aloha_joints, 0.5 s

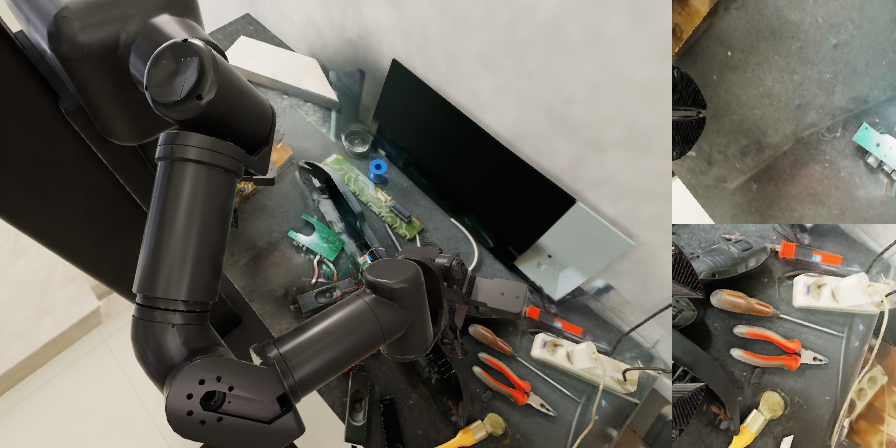R joints 60 -37 -47 -124 -109 23 -62, 185 -599 182, 22 -45 -87, -90 -43 0, 69. L joints -32 21 -106 -115 112 22 82, -2 -45 58, -10 -9 -99, -60 -79 13, 4. Camera -115 -567 957, 30 35 -89, 75 -66 0
[-0.567, 0.362, -1.850, -2.009, 1.953, 0.391, 1.423, 0.03, 1.039, -0.645, -0.815, -2.156, -1.907, 0.406, -1.088, 0.65]

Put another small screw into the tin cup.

[-0.854, 0.497, -1.681, -2.124, 2.101, 0.588, 1.274, 0.00, 1.039, -0.645, -0.815, -2.156, -1.907, 0.406, -1.088, 0.66]
